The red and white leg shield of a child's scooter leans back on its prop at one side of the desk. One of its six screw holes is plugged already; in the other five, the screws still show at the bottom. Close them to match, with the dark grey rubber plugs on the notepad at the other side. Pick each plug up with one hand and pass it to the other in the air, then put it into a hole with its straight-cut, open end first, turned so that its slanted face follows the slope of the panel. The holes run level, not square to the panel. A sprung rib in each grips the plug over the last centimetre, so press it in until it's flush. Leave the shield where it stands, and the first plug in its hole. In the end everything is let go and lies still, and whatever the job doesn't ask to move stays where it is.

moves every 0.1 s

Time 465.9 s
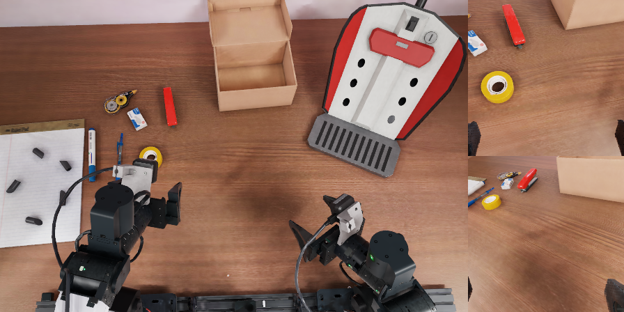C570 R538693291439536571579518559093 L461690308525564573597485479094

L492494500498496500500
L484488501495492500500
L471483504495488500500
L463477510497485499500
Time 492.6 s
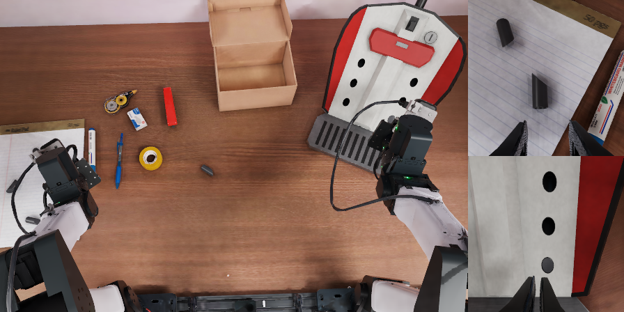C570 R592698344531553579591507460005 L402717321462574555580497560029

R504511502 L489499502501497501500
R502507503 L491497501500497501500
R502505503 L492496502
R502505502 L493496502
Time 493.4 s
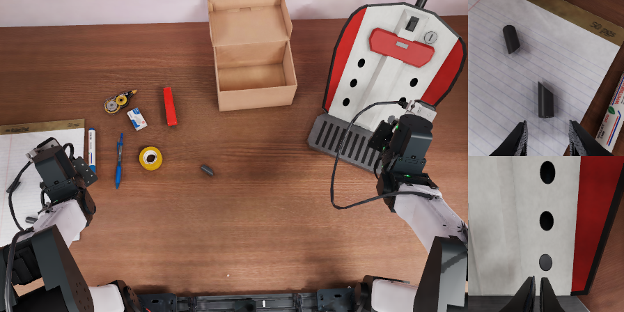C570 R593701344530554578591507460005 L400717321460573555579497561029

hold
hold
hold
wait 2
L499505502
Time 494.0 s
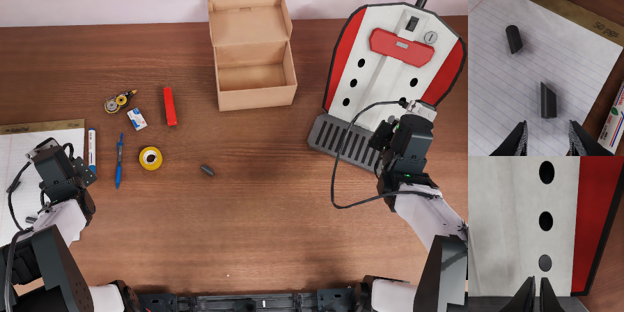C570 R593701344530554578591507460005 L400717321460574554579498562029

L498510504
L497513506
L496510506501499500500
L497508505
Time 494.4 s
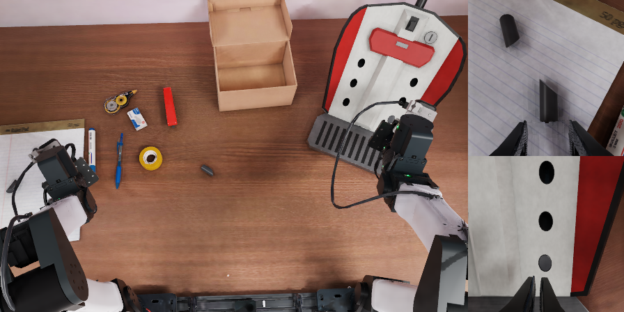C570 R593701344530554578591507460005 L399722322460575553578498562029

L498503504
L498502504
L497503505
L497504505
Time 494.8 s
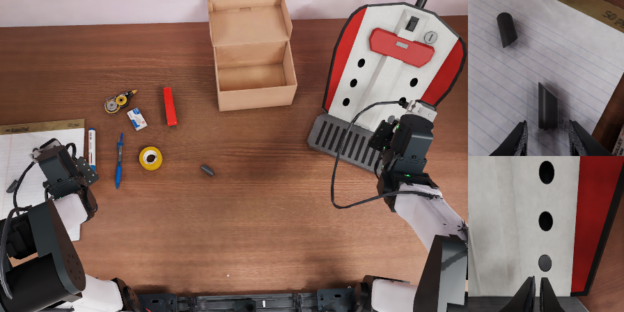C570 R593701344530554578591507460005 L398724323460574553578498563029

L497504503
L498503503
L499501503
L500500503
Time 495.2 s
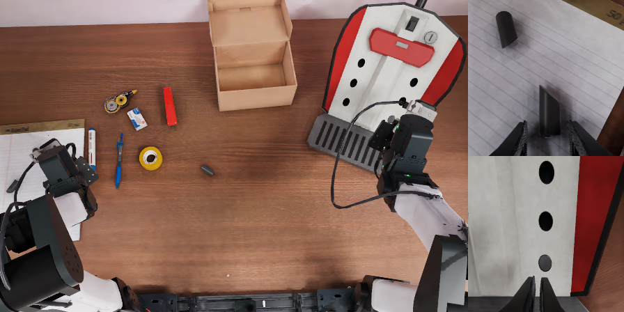C570 R593701344530554578591508460005 L398725323459574553578497563029

hold
hold
L500500501501500501479
L500500501501500501479
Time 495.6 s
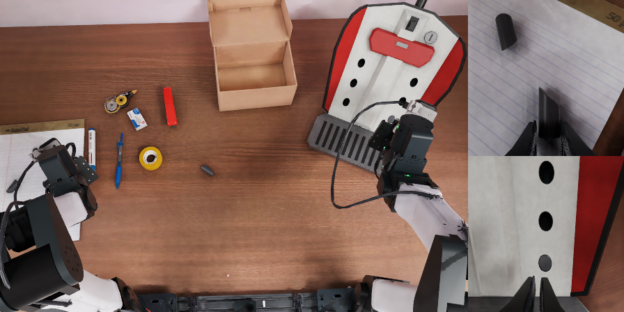C570 R593701344530554578591508460005 L397725324459574554578497563014

L501501500501501500492
L502501499
L502502499
L502503498
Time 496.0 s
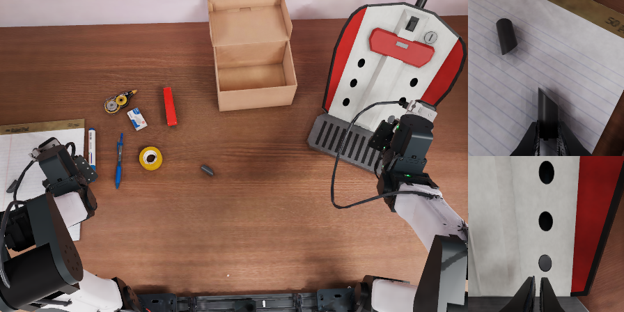C570 R593701344530554578591508460005 L397724324458573555577497563012

L502503498499501499504
L502503498
L502497498
L502492497
L501478499
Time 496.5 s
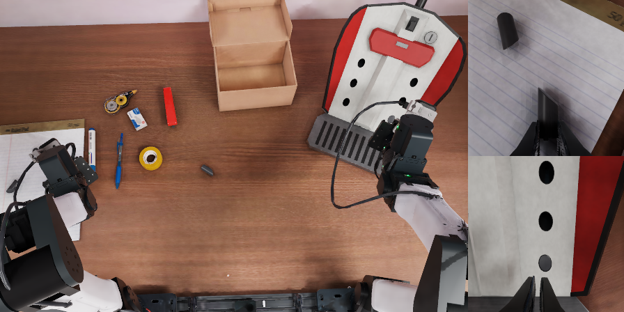C570 R593701344530554578591508460005 L398725323459575552577498563012

L500466501
L498467507504500502500
L495471513507500503500
L496481510505500502500
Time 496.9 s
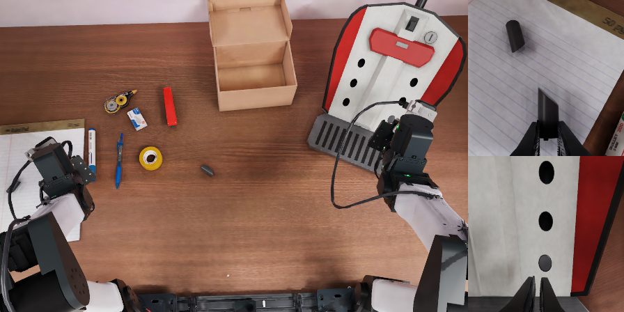C570 R593701344530554578591508460005 L398720322459575552577498563012

L498485508503500501500
L497485508503500502500
L497485509504501502500
L498486509504501502500
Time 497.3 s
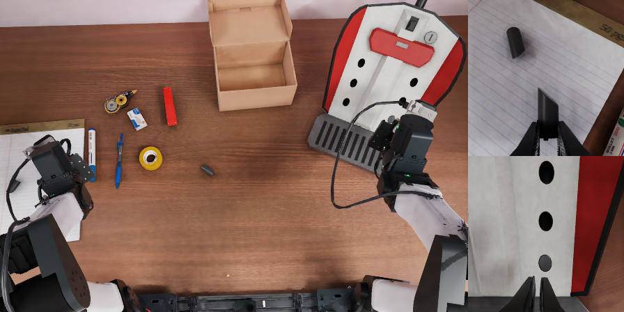C570 R593701344530554578591508460005 L398718323459574553577498563012

L499492505
L499496503
L500498501
hold
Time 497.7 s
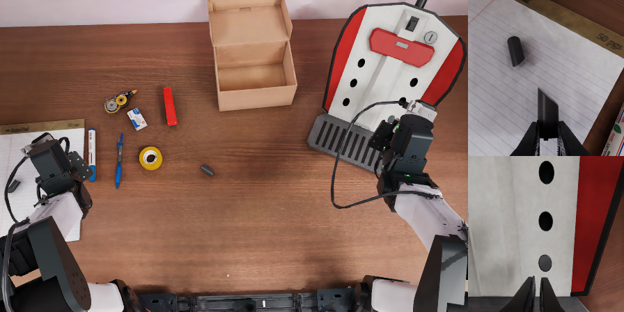C570 R593701344530554578591508460005 L397716324459573554577497563012

hold
hold
hold
hold
R496497498502497498528 L502494500499504499500
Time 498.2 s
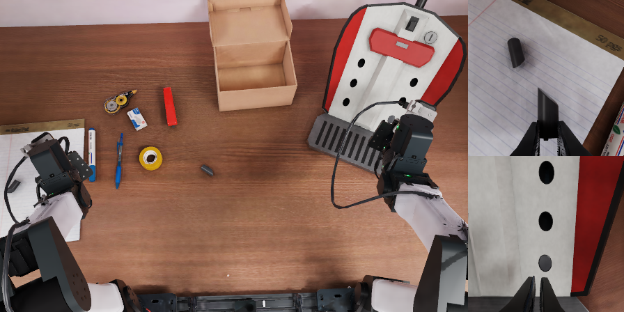C570 R593700345530554579591508460012 L398716324459574554578497563012

R492494496504493497528 L505488500498507498500
R483495489506486495513 L514480500497514498500
R475496482506480493500 L521476501497519497500
R471497479507476491500 L529478500497522497500
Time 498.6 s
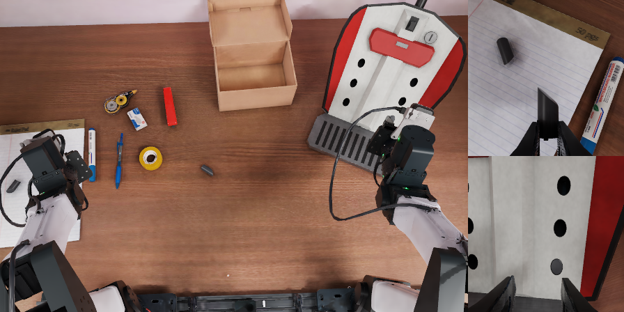C570 R589697343523544587595508471032 L402710323468577555585497553012

R468498480507474490500 L532480501497523496500
R466501480507473490500 L536484501496524496500
R465502480507473489500 L538486501496525496500
R464502480507473489500 L541487502497526496500
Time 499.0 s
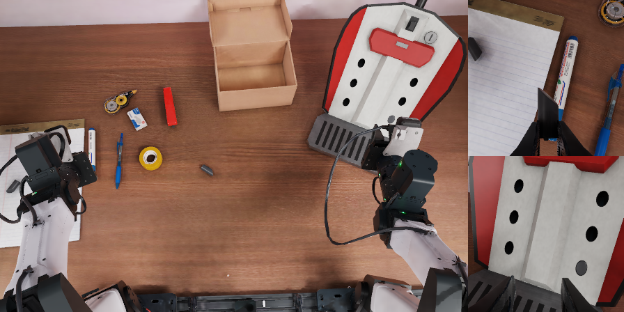C570 R582695338505533594600502495032 L411704321484582555594496534012

R464503479507472489500 L542488501497526495500
R463503479508472489500 L542489501497525495500
R463503478508472490500 L543489501497525495500
R462504478508472490500 L543489500497525495500
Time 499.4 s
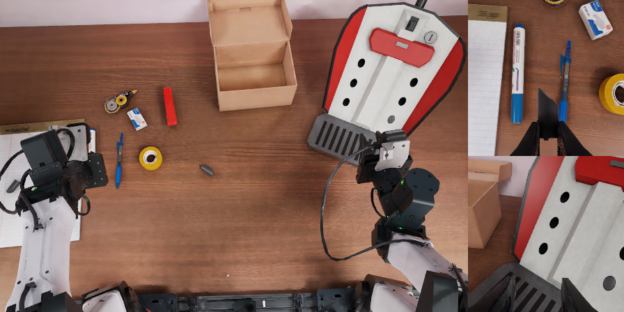C570 R573693333484522596598492519032 L423701321501585552599492511012

R462504477508472490500 L543490499496525495500
R461507477507472490500 L543490499497525495500
R461509476507472490500 L543491499497525495500
R462508475508473490500 L543493498496525495500
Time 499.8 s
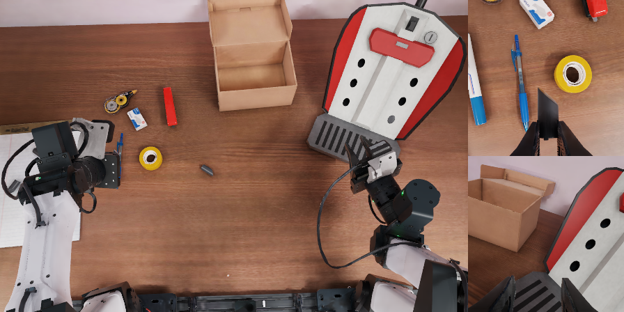C570 R564692329461513591589479541032 L436697320517587546598487487012

R462508475508473490500 L543494497496525494500
R462508474508473490500 L543497497495525494500
R463508474508473490500 L543499496494524494500
R463507474508473490500 L543499496494524494500
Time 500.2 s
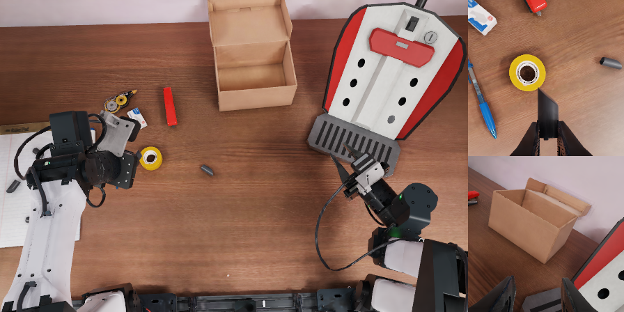C570 R555692325442509581575467558032 L448694320531588535592482465012

R463506474509473490500 L543499495494524494500
R462504474511472490500 L543499495494524493500
R462503475512472491500 L543500494494524493500
R463501477513472491500 L543500494494524493500
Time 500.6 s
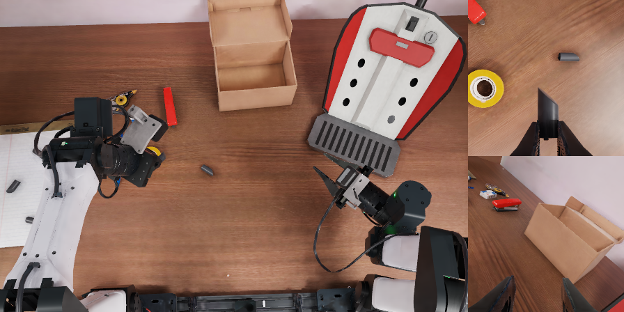C570 R545693319424508564555456571032 L461692319542588521580475445012

R464499478513473491500 L543500493494524493500
R465499479513473490500 L543500493493524493500
R465499479515473490500 L543501493493524493500
R466494481519473491500 L543502493493523493500
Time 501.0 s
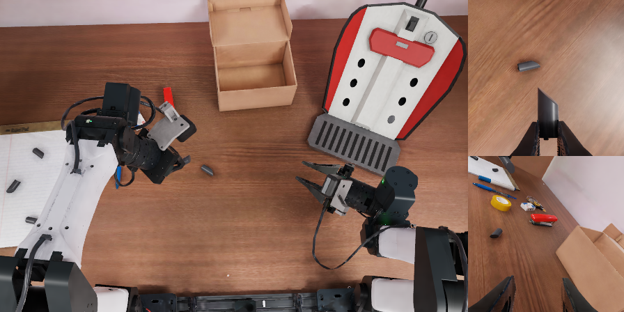C570 R535695315410511543531448579032 L474691318549587505564469429012

R466494481519474491500 L542502492493523493500
R464495484517479493500 L542503491493523493500
R462494487517484495500 L542503491493523493500
R469498492511490498500 L540505491493522493500
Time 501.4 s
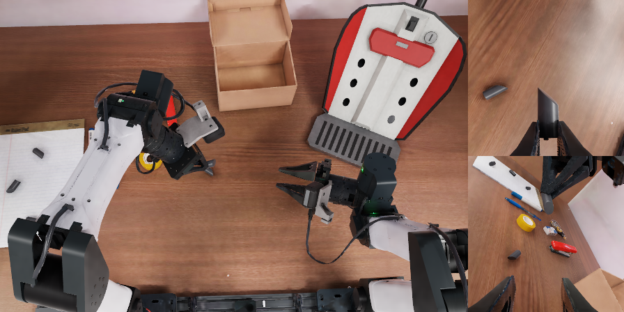C570 R523693310403512523510434575032 L487691317551585488544462419012

R479504499504497498500 L536506491493520493500
R486505502 L530506492494517494500
R490503503 L525507493495511495500
R493503503 L521508493496506496500
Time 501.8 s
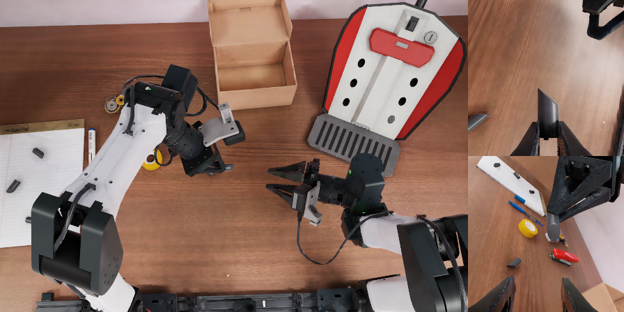C570 R519694311403512522508432573032 L495691315552583478530458414012

R494502502 L518509493496503497500
R495502501 L516510494495502498500
R495502500 L514511494494501498500
R495502500 L514512494494500499500
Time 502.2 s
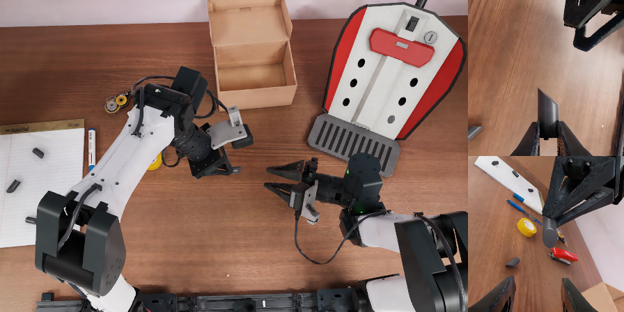C570 R518694311403512523508432573032 L499692315552582477526459413012

R495502500 L514511495494499499500
R495502500 L513512494494499499500
R496501500 L509512494493499499500
R496501499 L506512494493499499500
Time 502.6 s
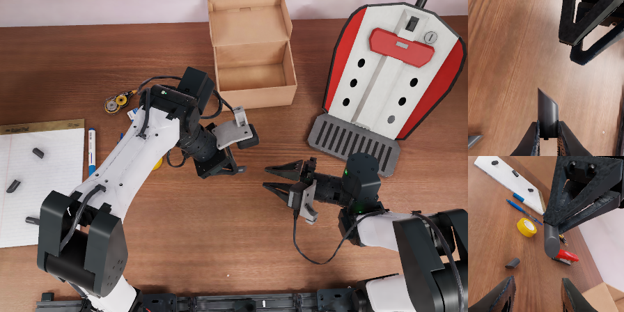C570 R518694311403513523508432573032 L501692315552582478526460412012

R497501499 L505512493493499499500
R497501499 L505512494493500500500
R498501499 L505512493493500500500
L504512493493500500500
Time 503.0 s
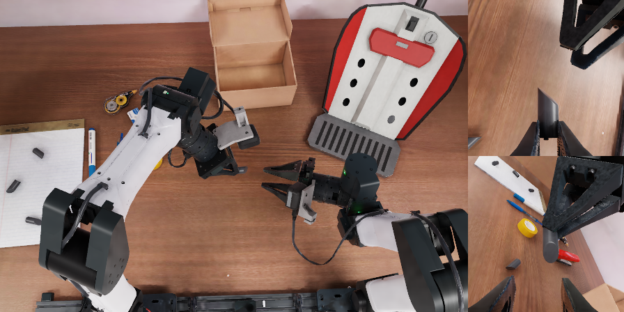C570 R517694311403513522508432573032 L502693315552582476526458413012

L503509494494499499500
L502506495496499499500
L500505495497500500500
L500504497
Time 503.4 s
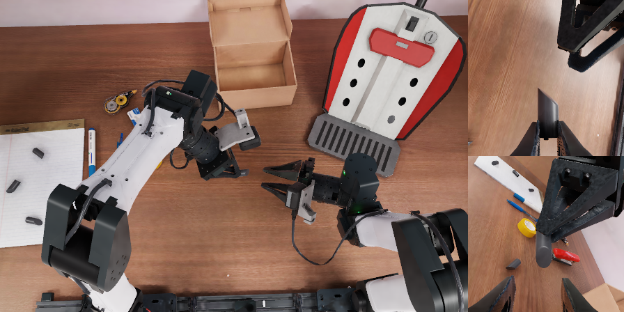C570 R517694311403513523508433573032 L503694314553580474526455415012

L500503498
L499502498
hold
hold
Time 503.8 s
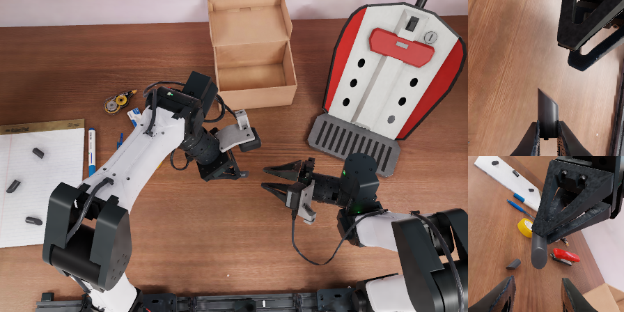C570 R517694311403513523508433573032 L503695313553580473526454415012

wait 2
R495501501498498500500
R490501502497497499500
R486501504497497498500
R486501505498497498500
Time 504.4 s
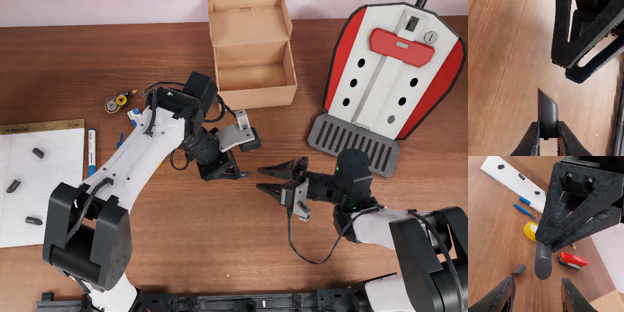C570 R513695311403515518504436576032 L503695313553580473526454415012

R491501505
R493502505
R493502504
R491502504
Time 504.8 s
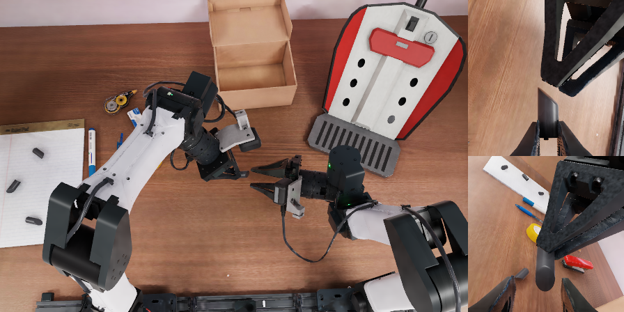C570 R510696312403516516502436577032 L503695313553580473526454415012

R493500505
R494500505
R494500505
R495499505
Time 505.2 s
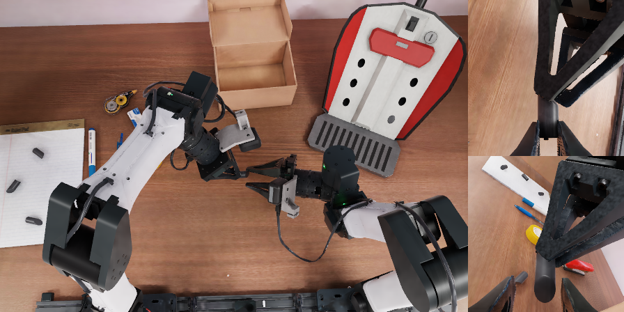C570 R508696312403517517502436577032 L503695313553580473526454415012

R497499504
R499499504
R499499503
R500499503
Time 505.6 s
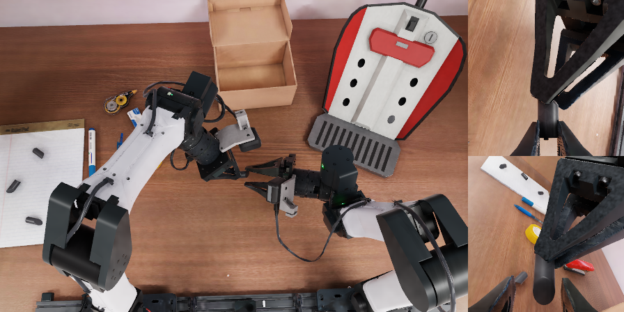C570 R508696312403517517503436577032 L503695313553580473526454415012

R500498503
R500499502
hold
hold
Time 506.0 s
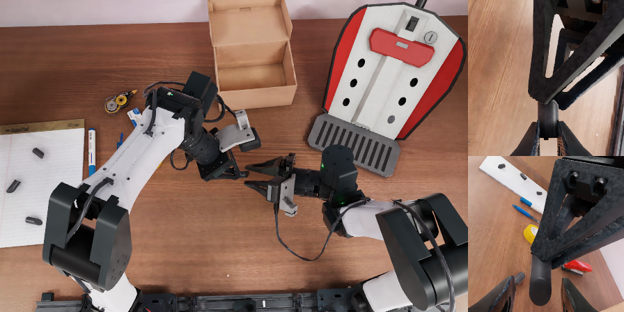C570 R508696313403516517503436577032 L503695313553580473526454415012

hold
hold
R500500500500500500474
R500500500500500500474
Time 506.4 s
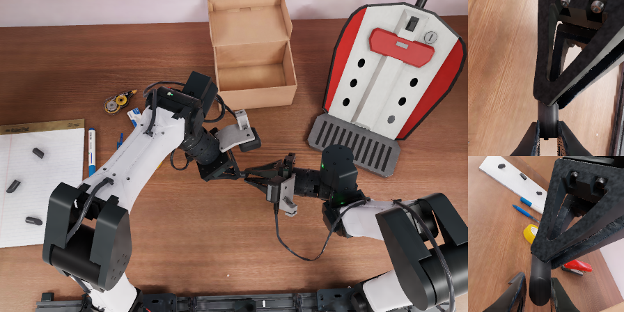C570 R508696313403516517503436576015 L503695313553580473526454415012

R500500500500500500490
R500500500499500500495
R500500500499500500495
R500500500499500500495
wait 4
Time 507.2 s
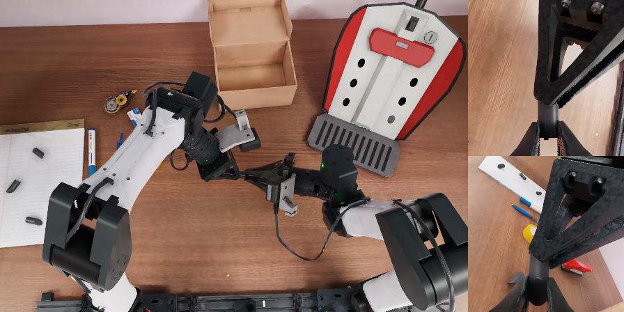C570 R508696313403516517503436576013 L503695313553580473526454415012

L500499501500500500523
L500499501500500500523
L501499501500500500513
hold
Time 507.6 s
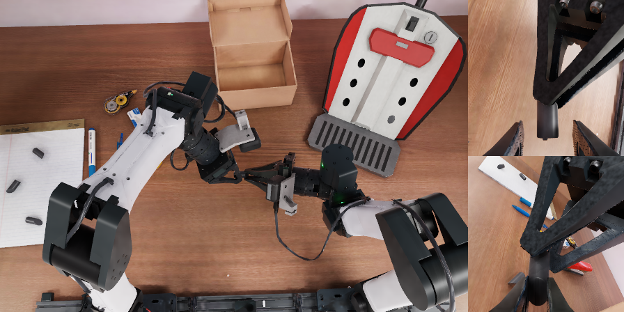C570 R508696313403516517503437577013 L503695313553580473526454415034

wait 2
R504500499 L497494503
R507499498 L494489505
R515497495 L489480508
R523494493 L485473513503500499500
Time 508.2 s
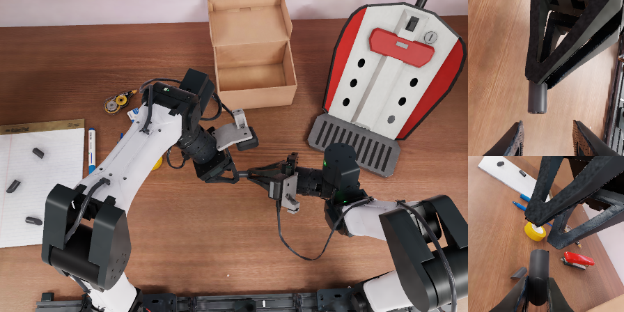C570 R510696314403518519504439579013 L500691312552580471526452416034

R529493493501505502490 L485477514505503499494
R530495492499511504490 L488483513508507499494
R531498496495516506490 L488492512508509499500
R532500501490520506490 L487497512508510500500
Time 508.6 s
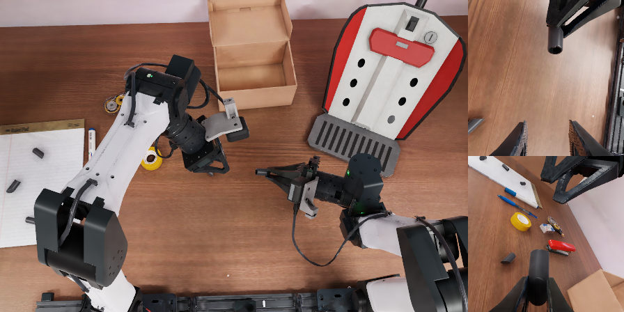C570 R520693314406513531517438577013 L496685315551581473522457412029

R533502506487522507490 L486502513507511500500
R534501508488523507490 L486504513507511501500
R534502510487524507490 L486506513508511501500
R534502510488525507490 L486506513508511501500
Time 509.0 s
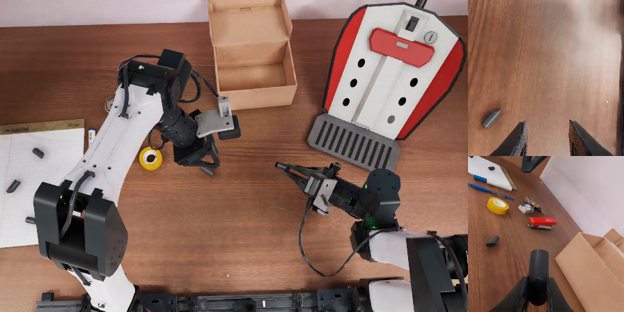C570 R531693316415512550538449577013 L492686319548584473513463408029

R535501511489525507490 L486507513507512501500
R536503512489525507490 L487509513507512501500
R536503512489526507490 L487511513507512501500
R536505511489526507490 L488511512507511501500
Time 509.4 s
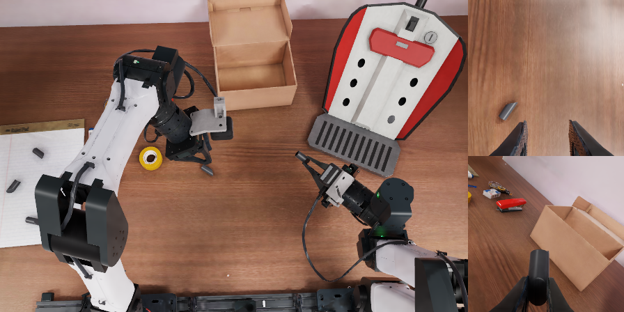C570 R541693320429513569559459569013 L488688322544586474503469405029

R537505512489526507490 L488510512507511500500
R538506512489526507490 L488511512506511500500
R538505512490526507490 L489512513507511501500
R538504512491527507490 L489513513507512501500
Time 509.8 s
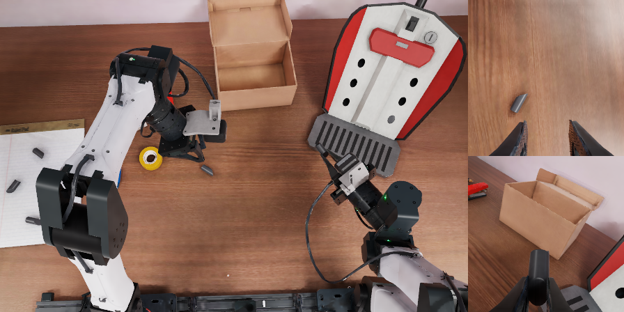C570 R551694324447518583577471556013 L485691324541587474493474404029

R538504513491527507490 L490513512507512501500
R539503514491527506490 L489514513507511501500
R540500516492527506490 L490515513507511501500
R541495518495528505490 L490516513506511501500
